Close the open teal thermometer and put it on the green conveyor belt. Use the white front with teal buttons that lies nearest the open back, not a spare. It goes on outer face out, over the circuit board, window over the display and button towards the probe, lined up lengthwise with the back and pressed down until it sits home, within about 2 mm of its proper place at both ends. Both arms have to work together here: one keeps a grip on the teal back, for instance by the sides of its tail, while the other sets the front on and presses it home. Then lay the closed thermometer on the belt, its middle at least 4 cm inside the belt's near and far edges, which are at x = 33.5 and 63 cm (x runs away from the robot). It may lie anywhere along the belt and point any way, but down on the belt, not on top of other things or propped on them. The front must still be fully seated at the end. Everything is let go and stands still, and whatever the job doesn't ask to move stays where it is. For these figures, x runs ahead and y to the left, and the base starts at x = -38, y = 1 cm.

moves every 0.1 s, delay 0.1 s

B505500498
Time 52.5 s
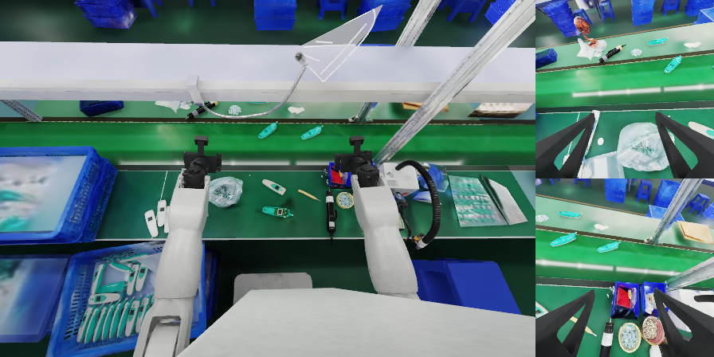C563 R588674366509559580599484501089e583646214 L444672365491559580599515500090e451646213 E500564

R498500499 L499496502 B510500499
L499495502 B514500500
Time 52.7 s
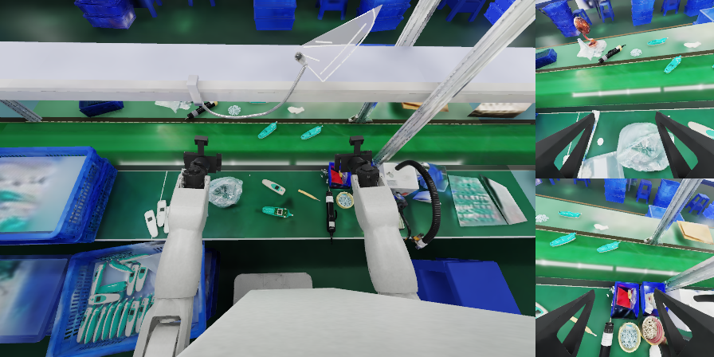C563 R588674366509559580599484501089e583646215 L444672366491559580599515500090e451646214 E500564

L499497502 B517500500
L499498501 B519500500
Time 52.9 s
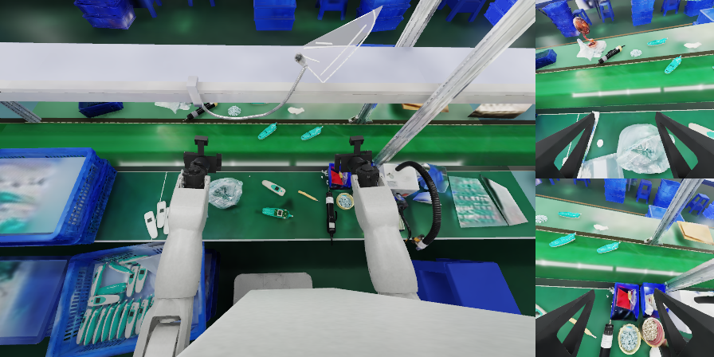C563 R588674367509559580599484501089e583646215 L444672366491559580599515500090e451646214 E500564

B519500500
B519500500
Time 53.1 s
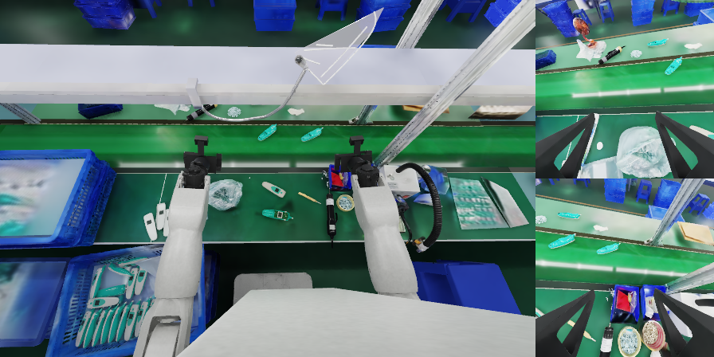C563 R585675368508559580599484502089e582647216 L442673365490559580599515501090e450647213 E500564

B519500500
B519500500
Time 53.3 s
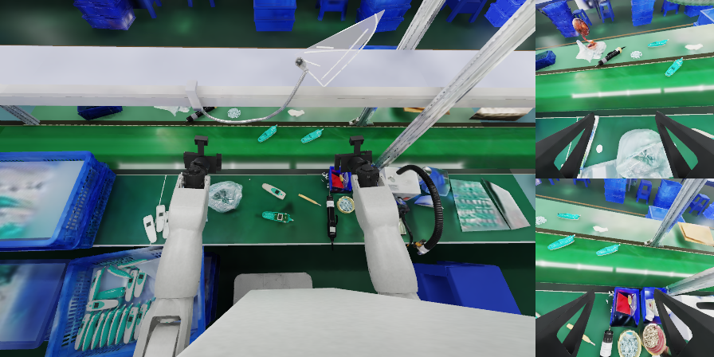C564 R584678367508559580599484502089e581650215 L441676365490559580599515501090e449650212 E500564

B519500500
B519500500
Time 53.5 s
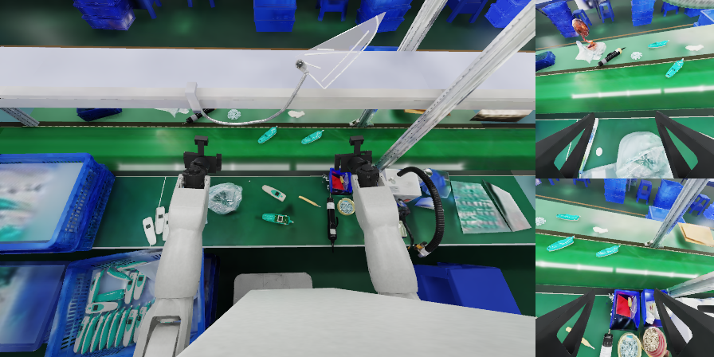C563 R584677367508559580599484502089e580649215 L440676365490559580599515501090e448649213 E500564

B519500500
B514500500
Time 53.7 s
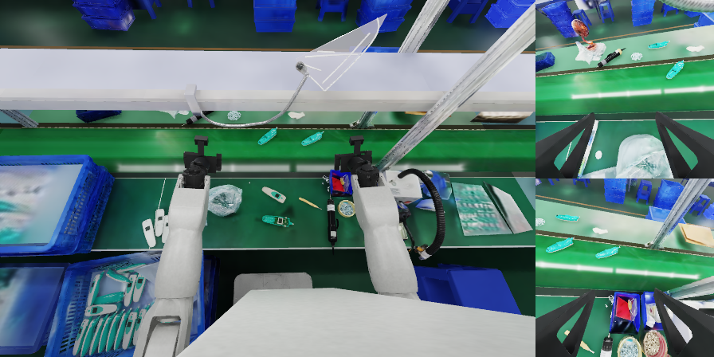C564 R582676364508559580599484502089e577648212 L438675362490559580599515501090e446648210 E500564

B510500500
B505500500
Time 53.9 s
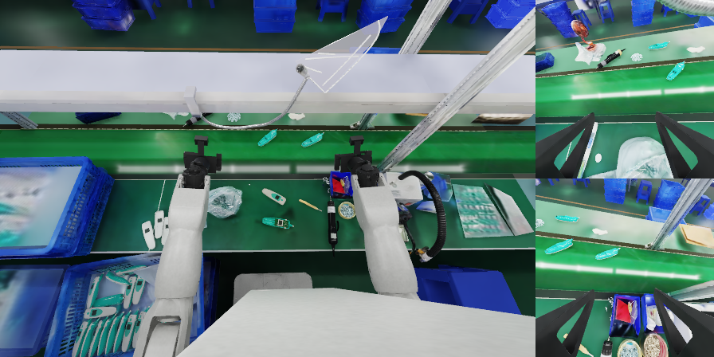C564 R582679364508559580599484502089e578651212 L438678362490559580599515501090e447651210 E500564

hold
hold
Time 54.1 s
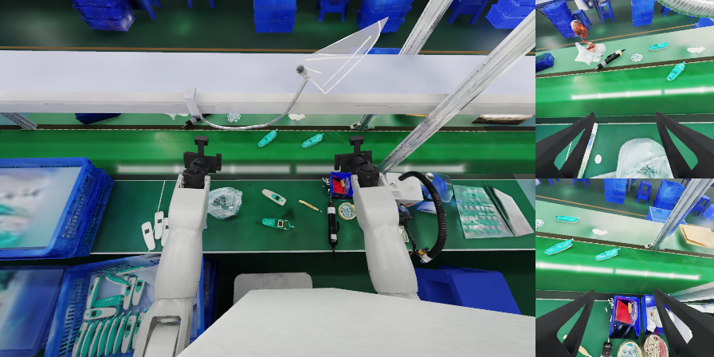C564 R583679369509559580599484501089e579651217 L439678367490559580599515501090e447651215 E500564

hold
R496502499500498500500 L504503497499503500500
R492504498499497500500 L508505494499506501500
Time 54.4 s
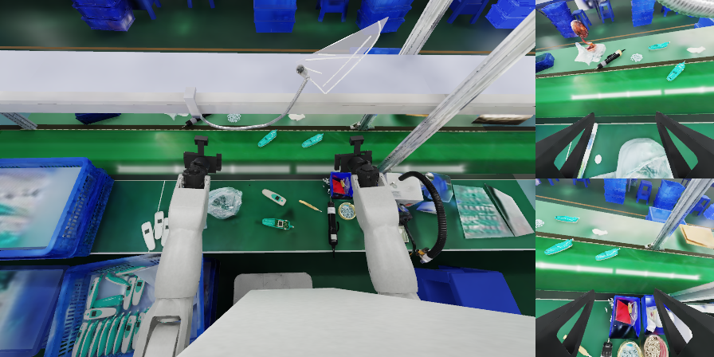C564 R583679369508559580599484502089e579651217 L440678367491559580599515500090e447651215 E500564

R484508496499494500500 L513508488498511502500
R480511494498492501500 L517512483497515502500
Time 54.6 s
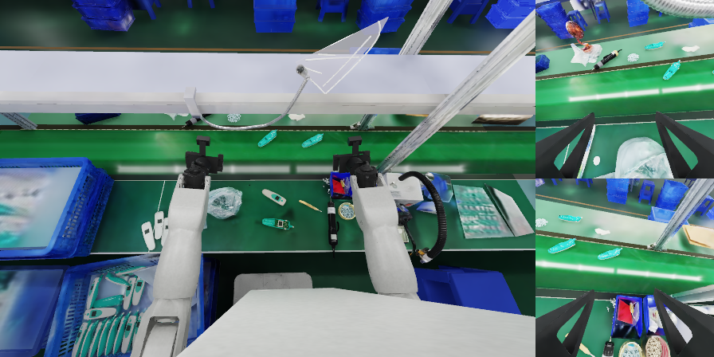C564 R580680368506560580599484505089e579651216 L442678366495559580599515495090e445651214 E500564

R475515492498490500495 L518516479496517503495
R474516491497489500500 L518516478496518504495
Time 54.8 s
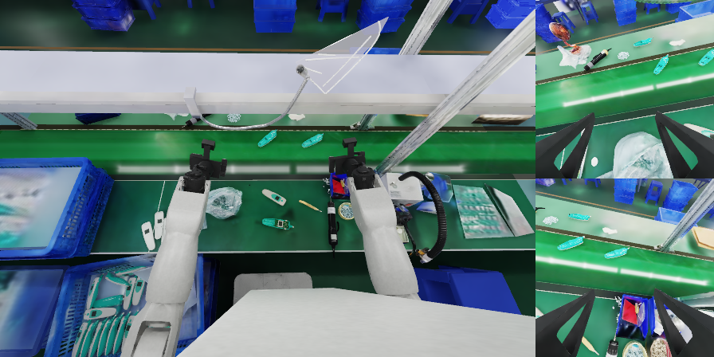C564 R575681367500560580598485511088e581651216 L447681363504561579597515483089e439650211 E500564

R471518491497488500495 L518515479496518503495
R472518491497488500500 L518515480496518503500
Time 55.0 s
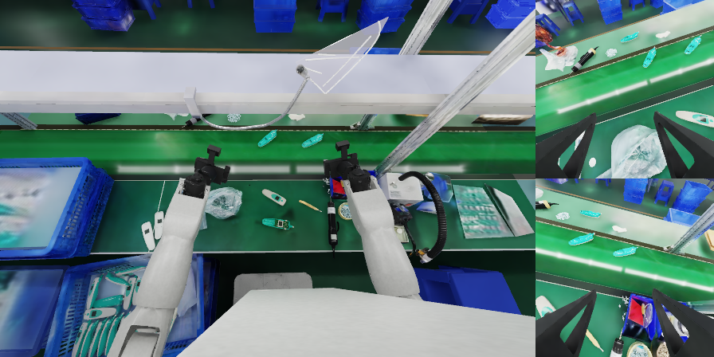C564 R568684365493562578597486520084e583651215 L452684358514564576594516469085e432648209 E500564

R473518491497488500500 L517515480496518503500
R473517491497488500500 L518514480497518504500
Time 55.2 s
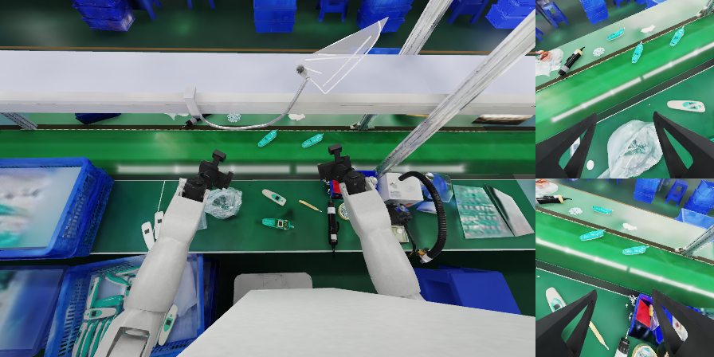C564 R562688363485563576595487529083e586650215 L457687354523566571589516457083e426646208 E500564

R472517492498488500495 L518514480497518504495
R472516493498488500495 L519514481496518503495
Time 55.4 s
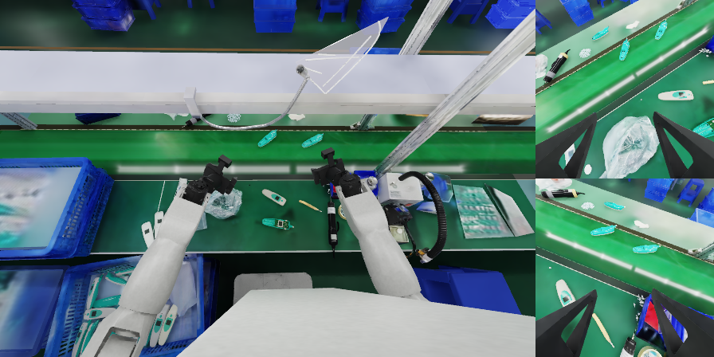C564 R555692361478565573592488538082e588650215 L462690349531568566582516445082e420644208 E500564

R472516493498488500495 L518515481496518503500
R472516493498488500500 L517512484498518503500
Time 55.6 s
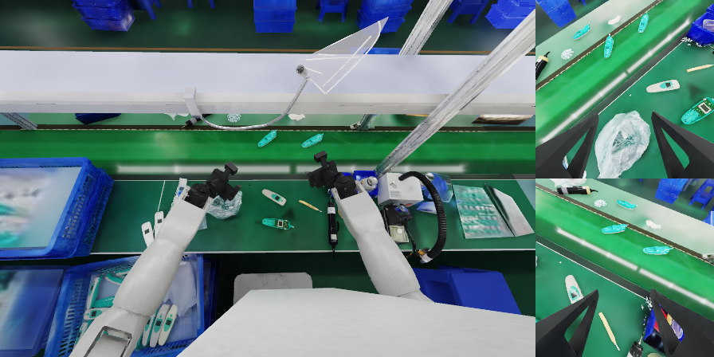C564 R549695359471566570588490546078e589649216 L467694343539571559573515434078e415642209 E500564

R473516494498488500495 L517512485498518503500
R472516494497488500500 L517513484497518503500
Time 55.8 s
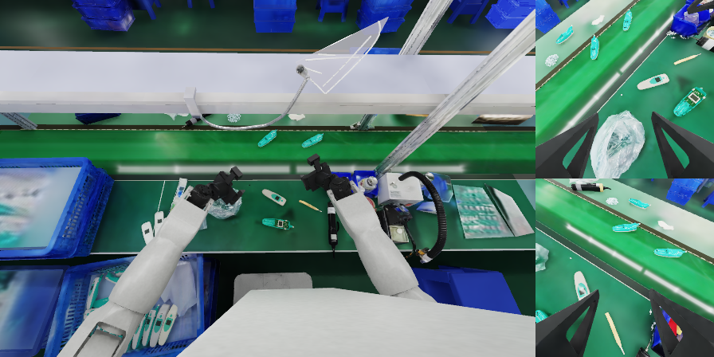C564 R542698357465567566584491554075e591649218 L472696340545573552563514424078e411640211 E500564

R472516494498488500500 L518513484497517503495
R472515494498488500500 L518512485497517503495
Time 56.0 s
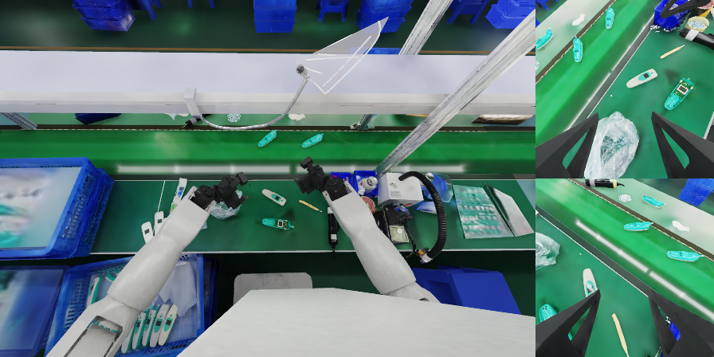C564 R536701355459568561578492562073e591649220 L476699335551575543553513416077e409639214 E500564

R472516494498488500495 L519512485497518503495
R472516494498488500495 L519512485497518502500
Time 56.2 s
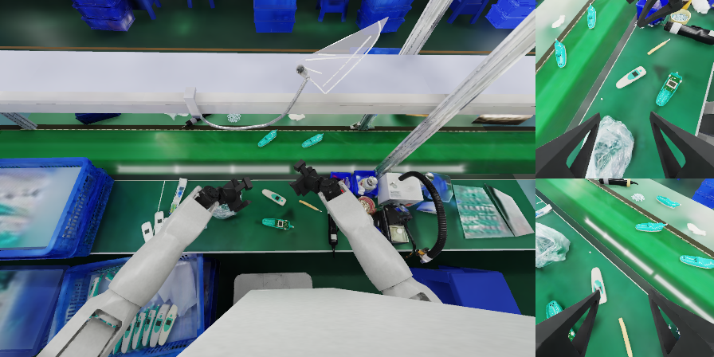C564 R529705352453569556572494569072e592649222 L481702331555577534541511409073e407638217 E500564

R472515495498488500495 L518512486497518502495
R473514495498488500500 L518512486497517503500
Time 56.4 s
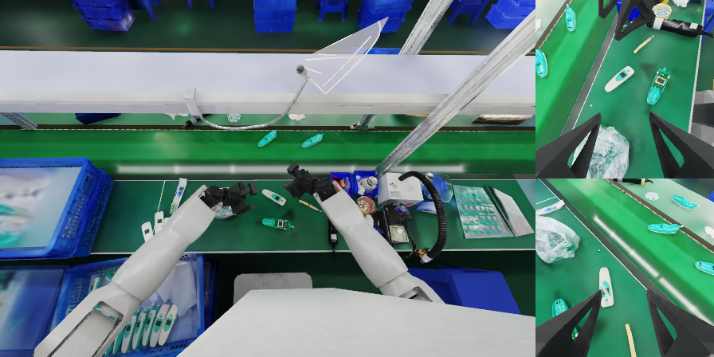C564 R523708350448569550566495575068e591648226 L486705326558578524528509404071e406637220 E500564

R476514497498490500500 L520512486497517503500
R479515498498491500500 L521511486497518502500
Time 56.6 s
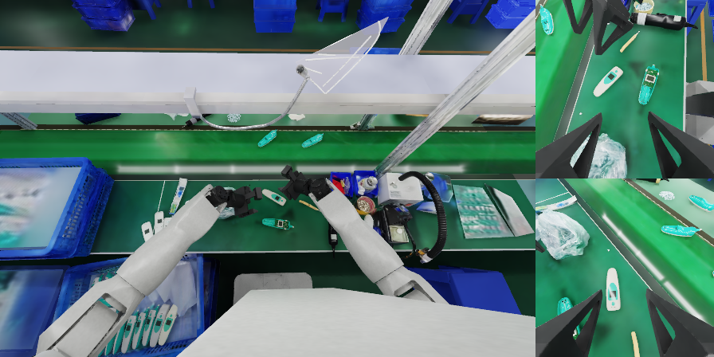C564 R517711348444570544559497581066e591648229 L490708322559580514515506401068e406637224 E500564

R483518498499493500500 L521514486497518502500
R485519498499495501500 L521515488498516501500
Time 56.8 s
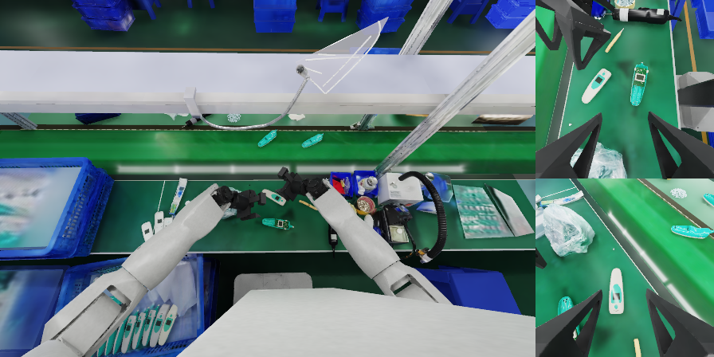C564 R514714348442571540554498584066e590648232 L493711318558581504502503400068e407637228 E500564

R491513499499497501500 L515509494499510501500
R497513499 L509511498499506501495
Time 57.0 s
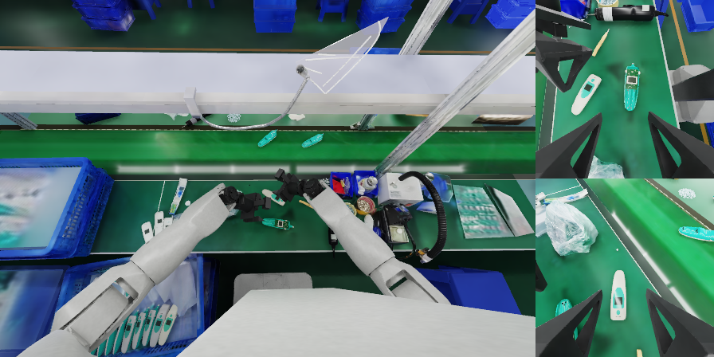C564 R511718347440571537552499586066e588648234 L497714315558582496491502400068e409638232 E500564

R499513500 L506516498499505500495
R500513501 L504517499500504500500
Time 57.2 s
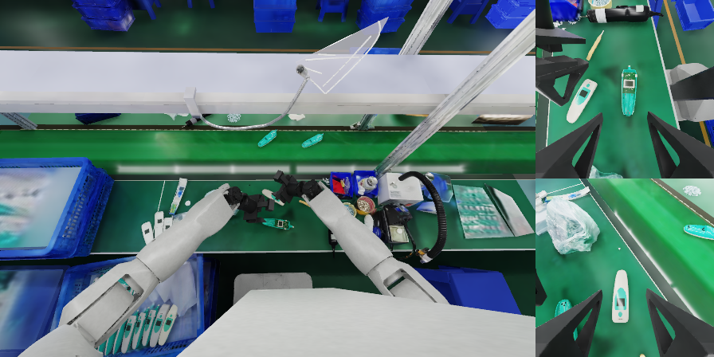C564 R511720347439571537551499586066e587648234 L499717314558581493487501401065e411638233 E500564

R499510501 L504514497500503501500
R498506500 L504508497
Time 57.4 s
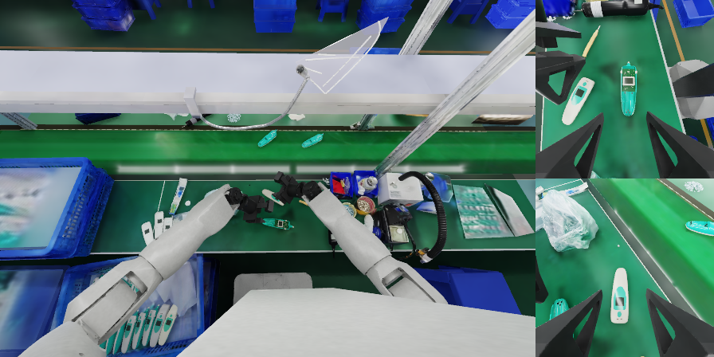C564 R511723347439571536551499586066e587648235 L499720314557582492485501401063e413639234 E500564

R499505501 L504506500
R500505501 L501507501
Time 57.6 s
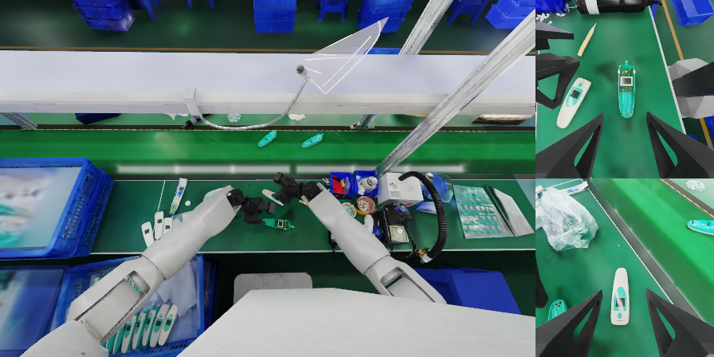C564 R511724347439571536551499586066e586648235 L500722313556582491484500401063e413639234 E500564

R500505500 L500509501
R499504500 L501508501
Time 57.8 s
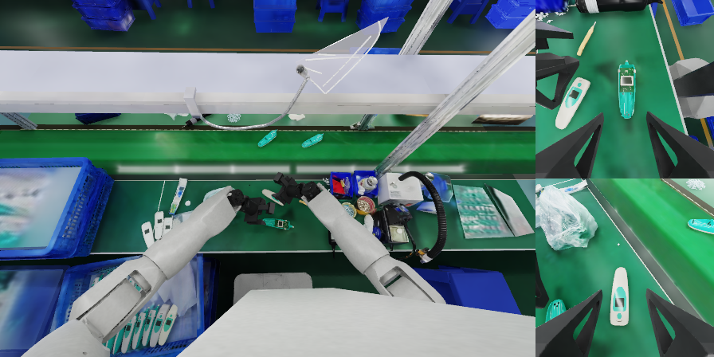C564 R511724347439571536551499586066e586648235 L499723313556582491484500401063e414639235 E500564

R499504500 L502507501
R499505500 L501506501
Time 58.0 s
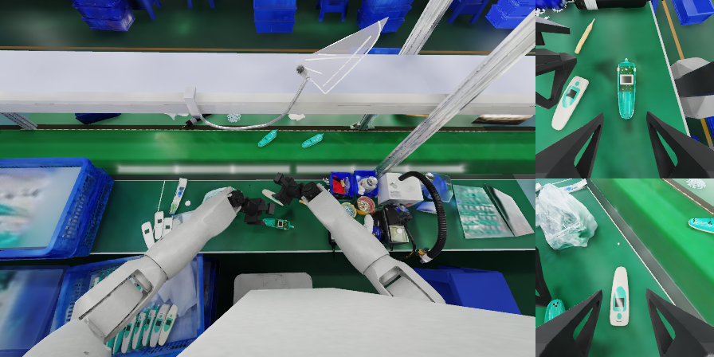C564 R511725347439571536551499586066e586648235 L499725313556582491484500401063e415640235 E500564

R499503500 L501504501
hold
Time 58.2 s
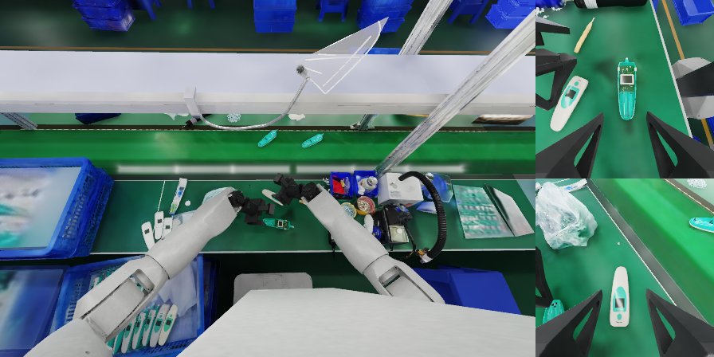C564 R511726347439571536551499586066e585648235 L499726313556582491484500401063e415640235 E500564

hold
hold
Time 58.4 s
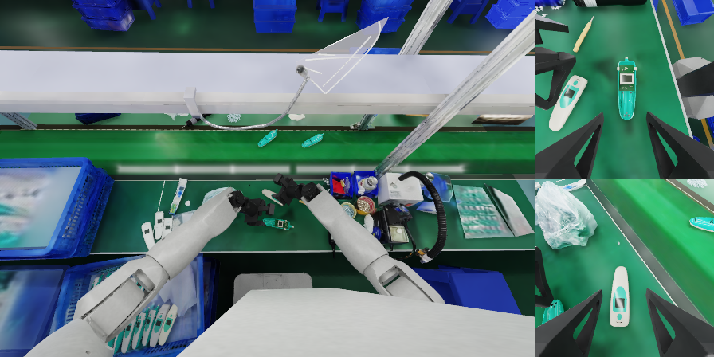C564 R511726347439571536551499586066e585648235 L500726313556582491484500401063e416640235 E500564

hold
hold
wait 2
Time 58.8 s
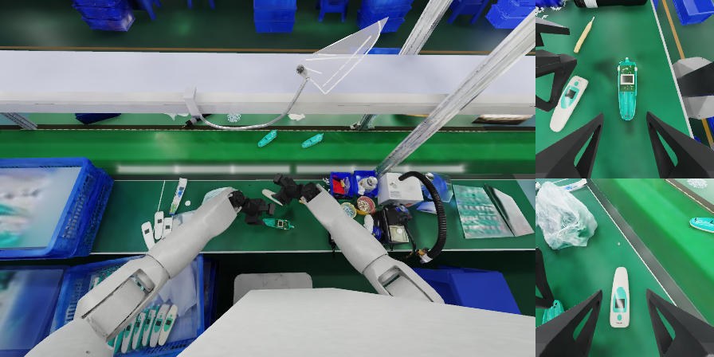C564 R510726347439571537551499586066e585648236 L500726313556582491484500401063e416640235 E500564

hold
R500508498 L500507498
R499515495 L500514497
R498519493500501499500 L500519496
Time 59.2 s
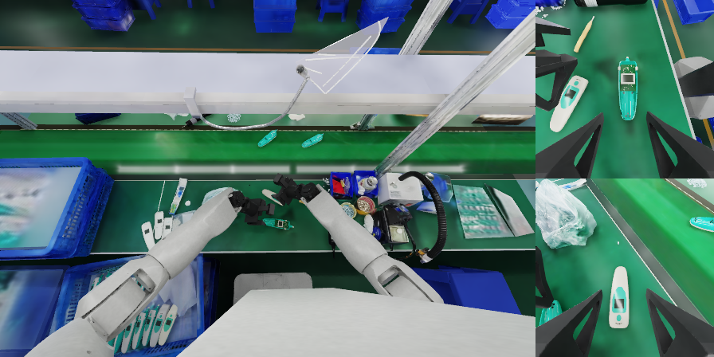C564 R511728347439571537551499586066e585648236 L500728313556582491484501401063e416640235 E500564

R497517495 L500518497
R497515495 L501514498
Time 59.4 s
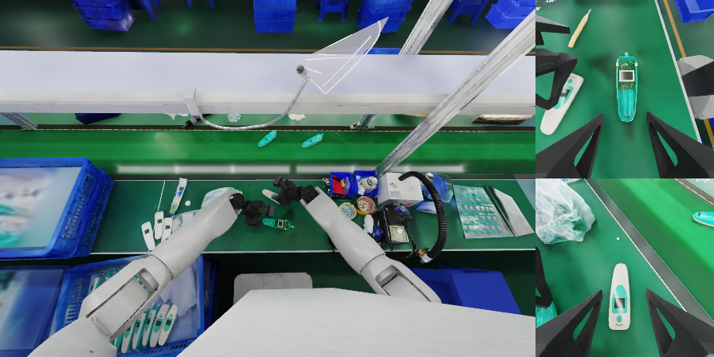C564 R510731346440571538552498586066e583648236 L499732313556582491484501401063e418641235 E500564

R498512496 L500511499
R500507498 L500506500
